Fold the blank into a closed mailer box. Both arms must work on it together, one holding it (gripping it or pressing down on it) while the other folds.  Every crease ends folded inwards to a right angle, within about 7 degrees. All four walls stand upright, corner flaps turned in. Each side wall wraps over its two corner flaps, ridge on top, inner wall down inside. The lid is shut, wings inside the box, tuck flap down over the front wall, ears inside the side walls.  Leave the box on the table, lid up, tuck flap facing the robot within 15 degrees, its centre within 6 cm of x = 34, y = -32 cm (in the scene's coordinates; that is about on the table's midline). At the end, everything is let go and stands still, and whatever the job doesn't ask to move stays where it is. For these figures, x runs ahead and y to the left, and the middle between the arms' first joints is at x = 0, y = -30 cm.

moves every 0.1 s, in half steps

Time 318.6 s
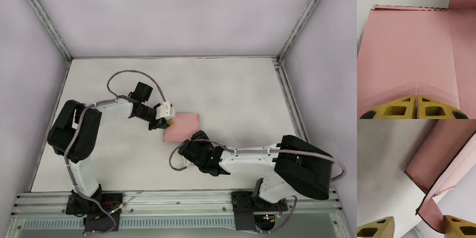C561 R524700341503560580446434552038 L494700357576564497497498400000

R500486508526526533495
R502486507526526533495
R502486504526526533500
R500482506526526536495
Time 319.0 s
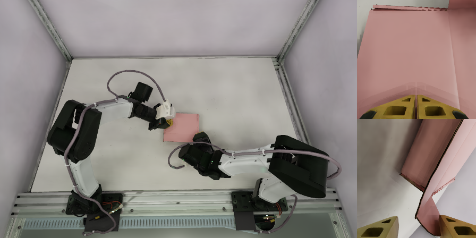C561 R524701341504554584460423551031 L494700357576564497497498400000

R500482506528524538500
R500482506528524538500
R497482506528522538500
R497480506529520539495
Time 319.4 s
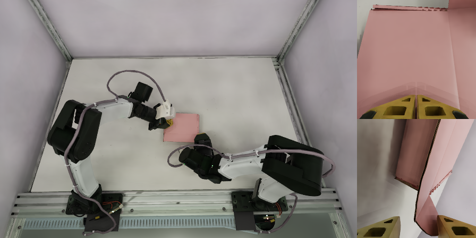C561 R524701341503547588476415547028 L494700357576564497497498400000

R497478506529520539495
R502480504528520538495
R499478504528520538500
R500482503526518533500
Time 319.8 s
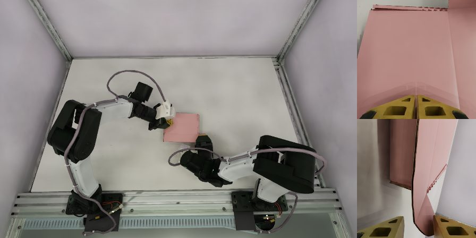C561 R525702341503540592490409540022 L494700357576564497497498400000

R503486500523516528500
R503486500517512519500
R503486500512510511500
R501484501510508510500
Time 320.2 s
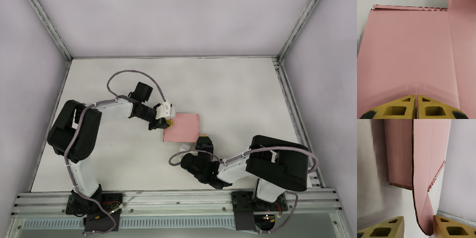C561 R525702341504536593496407536022 L494700357576564497497498400000

R501486501509508508500
R501486501509506505500
R501486501509506505500
R500486500509506505500
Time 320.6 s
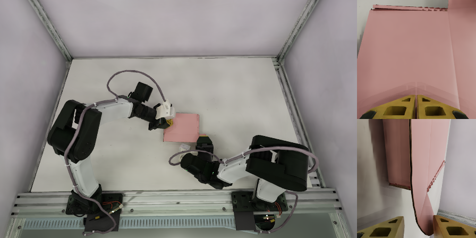C561 R525702341504536593497407536022 L494700357576564497497498400000

R503486500509506505500
R500488500507506504500
R500490500504504504500
R500494500
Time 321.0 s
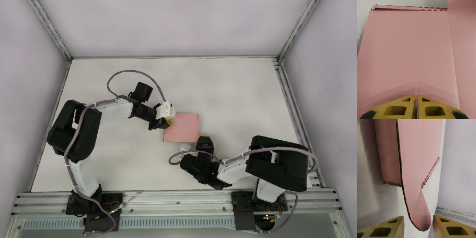C561 R525701341505534594499406534022 L494700357576564497497498400000

R499496501
R497498500
R496498502
hold
hold
R497498500
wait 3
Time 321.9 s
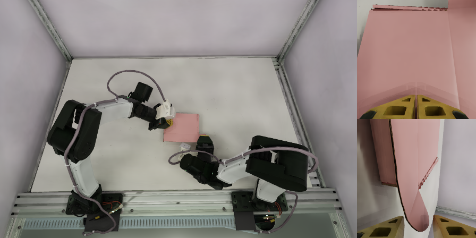C561 R525701341506533594501406533022 L494700357576564497497498400000

R500500500499500499488
R500500500499500499488
R500500500499500499494
hold
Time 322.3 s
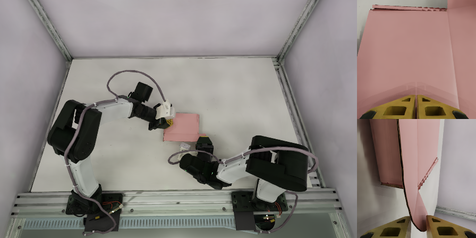C561 R525701341506533594500406533011 L494700357576564497497498400000

hold
hold
R500500500501500501490
R500500500501500501490
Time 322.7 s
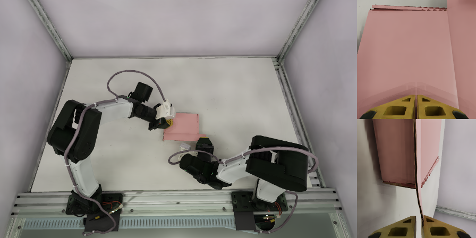C561 R525701341506533594500406533001 L494700357576564497497498400000

hold
hold
hold
hold
hold
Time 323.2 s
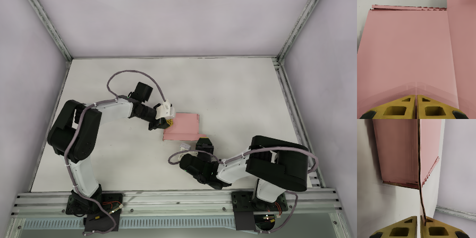C561 R525701341506533594500406533000 L494700357576564497497498400000

hold
hold
hold
hold
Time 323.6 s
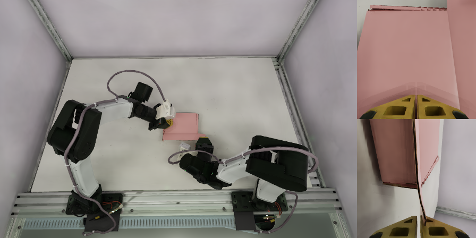C561 R525700341505533594502406533000 L494700357576564497497498400000

R504502498
R504504498
R504504498
R504502498
hold
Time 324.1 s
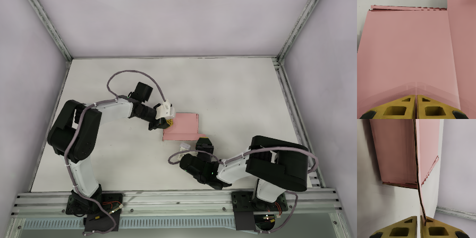C561 R525700341505533594501406533000 L494700357576564497497498400000

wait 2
R501504499498504514500
R500506497495508528500
R498506496495510540500
R497506494493510543500
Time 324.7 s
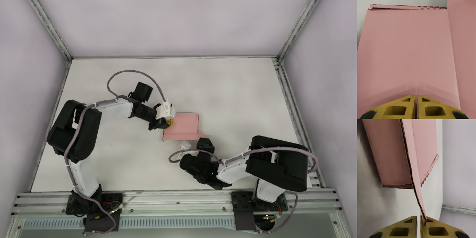C561 R525701341505533594512406532000 L494700357576564497497498400000

R497506494493510543500
R494506494491510544500
R494506494493512545500
R493506493493512545500
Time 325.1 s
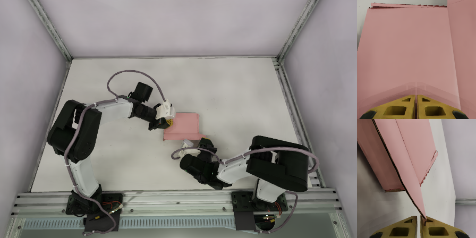C561 R525701341506534594531410531000 L494700357576564497497498400000

R491506495493512545500
R489506495493512545500
R487504496494512547500
R484504496494512547500
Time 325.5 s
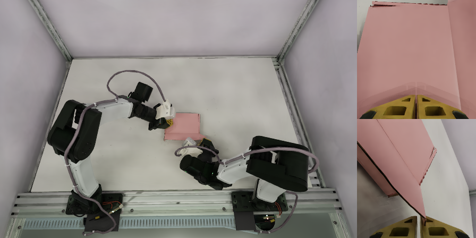C561 R526702340506535594550418528000 L494700357576565497497498400000

R483504498495512545500
R483504498495512545500
R482506499495512545500
R480506498495512545500
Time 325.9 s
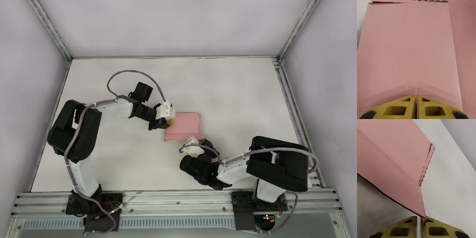C561 R525702340505535594567429523000 L494700357576565497497498400000

R480508498495512545500
R480508498497512544500
R479508499495514543500
R479508499497514544500
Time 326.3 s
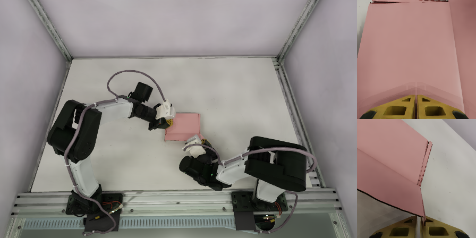C561 R525703340505535593580443517000 L494700357576565497497498400000

R477506501497514544500
R482506499497514544500
R480504500498514542500
R482504502498514542500
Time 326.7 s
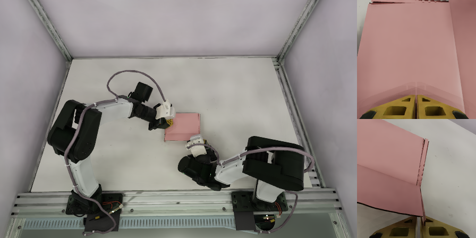C561 R524703339504536593591460511000 L494700357576565497497498400000

R482506502498514542500
R482504502498514542500
R479502502500514544500
R479500502501514545500
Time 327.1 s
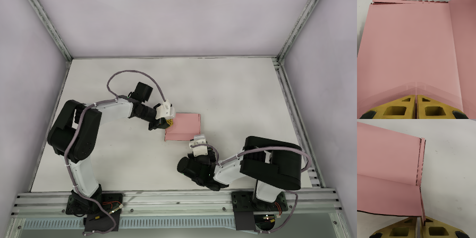C561 R523704339505536593597476504000 L494700357576565497497498400000

R479500502501514542500
R477498503501514540500
R479496505502512535500
R482496505501510528500
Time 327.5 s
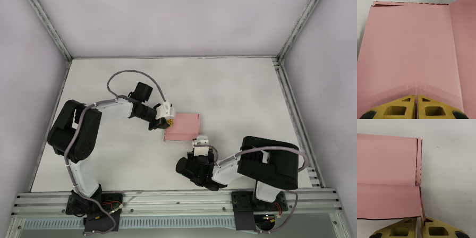C561 R522705339504536593600492499000 L494700357576565497497498400000

R486498503501508523500
R486498503500506520500
R486498503500504514500
R486496503500502508500
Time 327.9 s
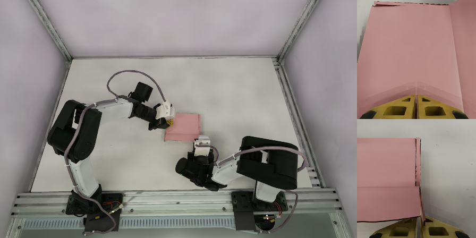C561 R522705339504536593600499496000 L494700357576565497497498400000

R486496503500502506500
R486496503500502506500
R487496505
R492498503
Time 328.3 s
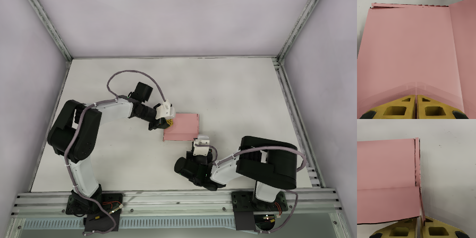C561 R520704339503536593600502496000 L494700357576565497497498400000

hold
hold
hold
hold
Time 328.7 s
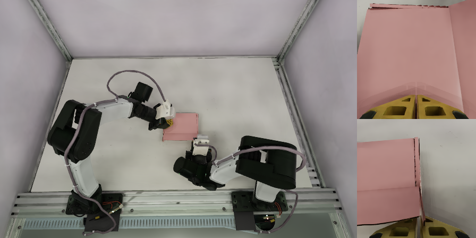C561 R519704340503536593600503495000 L494700357576565497497498400000

hold
hold
hold
hold
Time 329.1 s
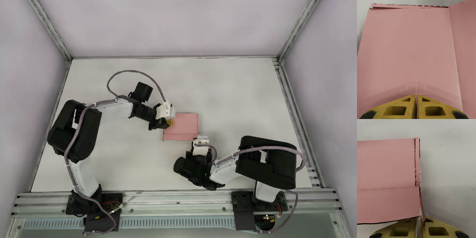C561 R520704340504536593600502495000 L494700357576565497497498400000

hold
hold
R500500500500500500514
R500500500500500500511
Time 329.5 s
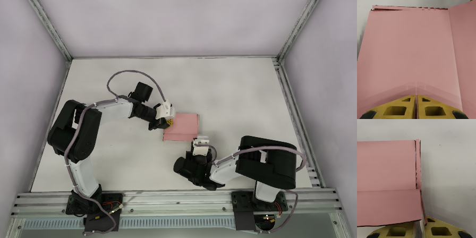C561 R520704339504536593600501495007 L494700357576565497497498400000

R500500500500500500508
hold
hold
hold
R500500500500500500510
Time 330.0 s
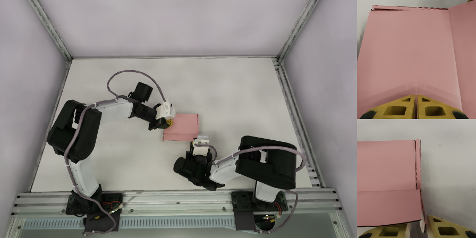C561 R520704339504536593600501495014 L494700357576565497497498400000

R500500500500500500510
R500500500500500500506
hold
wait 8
R507498490499502499500
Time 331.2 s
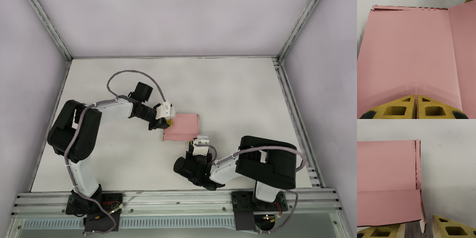C561 R520704339504536593600501495021 L494700357576565497497498400000

R514498480498504496500
R512492473
R512486470
R511482480
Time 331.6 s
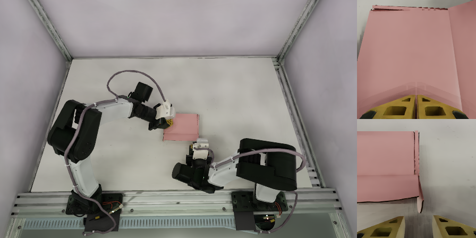C561 R520705335505538592600498496021 L494700357576565497497498400000

R510478484504504504500
R507476487504504504500
R504474484504502507500
R501476490504502507500
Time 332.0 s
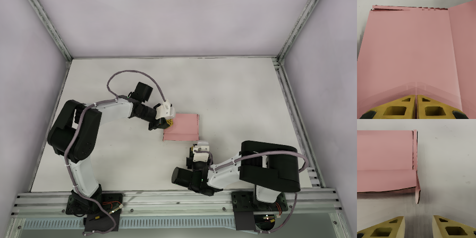C561 R520704333505537593600499495021 L494700357576565497497498400000

R500476492504502507500
R497476492503502506500
R496476490503500506500
R497478494503500506500
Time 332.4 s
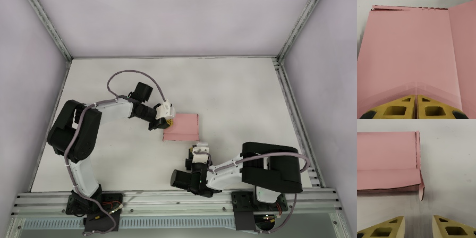C561 R519703331504537593600500495021 L494700357576565497497498400000

R499480499504500504500
R500480500504500504500
R499482501504500504500
R499482501503500506500
R499482501503500506500
R499482501503500506500
R499482501503500506500
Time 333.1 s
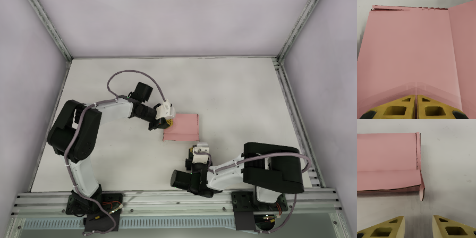C561 R519703331504537593600501496021 L494700357576565497497498400000

R501484501
R503492500
R503498500
R504502498
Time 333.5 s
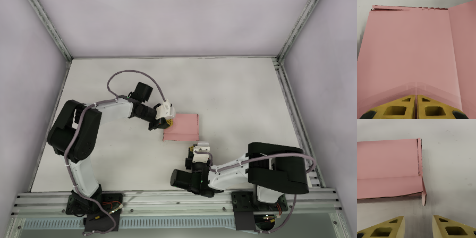C561 R519701331503536593600504495021 L494700357576565497497498400000

R504502498
R504504498
R504504498
R504504498
R504504498
R504504498
R503502500
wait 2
R480502495503498494500
R459500491504496487500
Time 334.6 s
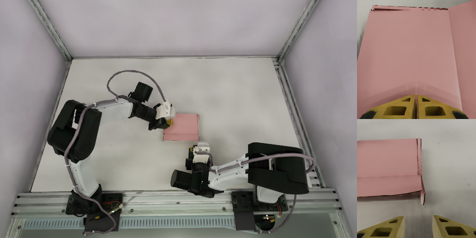C561 R518701331503536593600501497021 L494700357576565497497498400000

R432502493504496490509
R416500498503500494509
R424502502501502499510
R435504502501502499506
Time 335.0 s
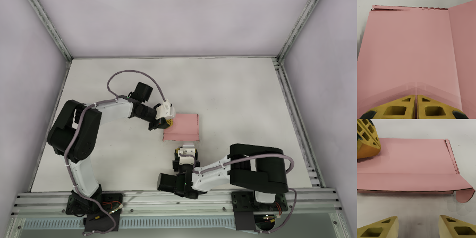C561 R506700330502534594600498499033 L494700357576565497497498400000

R452506501
R459508502500502497505
R463506501500502500505
R466506501
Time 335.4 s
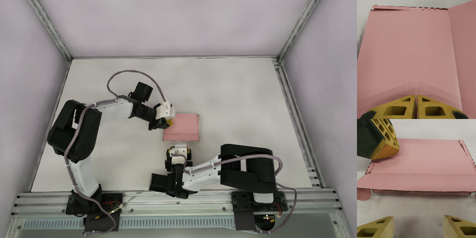C561 R500700330502534594600497499039 L494700357576565497497498400000

R472506501
R475508501
R476508502
R473508502
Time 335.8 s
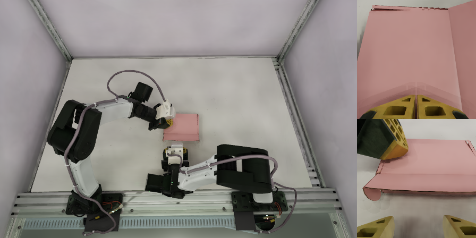C561 R497700330502534594600497499039 L494700357576565497497498400000

R479508502
R482508502500502503500
R486508500
R487508502
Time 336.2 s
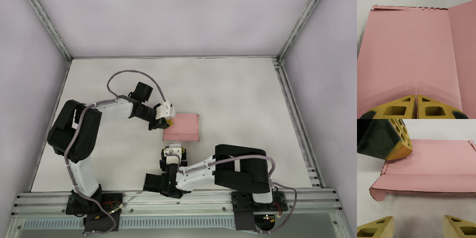C561 R495700330502534594600497499039 L494700357576565497497498400000

R487508502
R489508500
R489508500
R489508500
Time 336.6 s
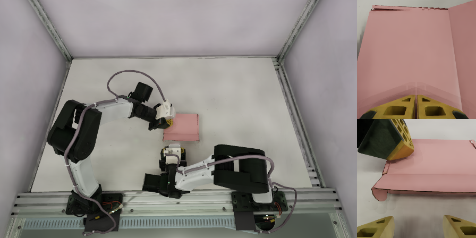C561 R494700330502534594600498498039 L494700357576565497497498400000

R492508500
R496504502
hold
hold
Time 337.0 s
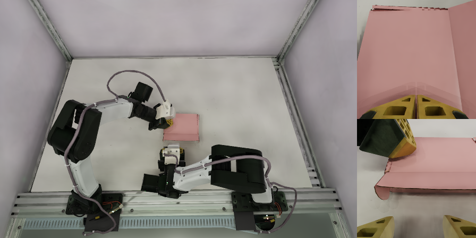C561 R494701330502534594600498498039 L494700357576565497497498400000

hold
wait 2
R511480500496500499515 L500504500
R520460500490502496515 L500506500
R524448512492500500510 L500506500
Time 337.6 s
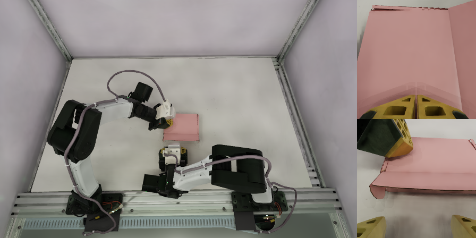C561 R495700330504535594600495498054 L494700357576565497497498400000

R523436522493498510500 L500508500
R523454536493498513500 L500508500
R527482547493498510500 L500508500
R517512541493498510500 L500508500
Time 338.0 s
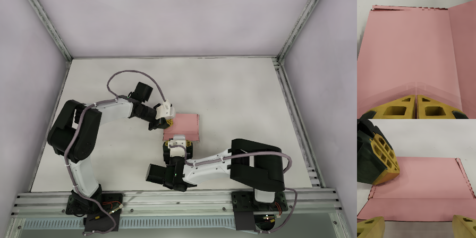C561 R500694336506534594600495496056 L494700357576565497497498400000

R505522527493498510500 L500508500
R493522513495496514500 L500508500
R490526507495496514500 L500506500
R496528504493496510500 L500504500
